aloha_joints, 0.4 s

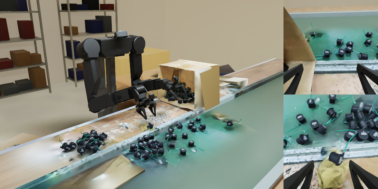R joints -21 5 36 -98 1 -40 77, 477 -91 90, 65 -5 -76, -8 -100 -1, 65. L joints -2 -6 1 112 4 0 -42, 445 231 122, 93 1 -36, 0 -100 -2, 99. Camera 1408 -997 700, -70 63 -34, 67 74 0
[-0.031, -0.098, 0.024, 1.958, 0.077, 0.003, -0.727, 0.99, -0.368, 0.090, 0.628, -1.708, 0.025, -0.705, 1.352, 0.65]

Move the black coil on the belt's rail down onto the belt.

[-0.031, -0.098, 0.024, 1.958, 0.077, 0.003, -0.727, 0.99, -0.344, 0.104, 0.630, -1.728, 0.035, -0.712, 1.359, 0.66]
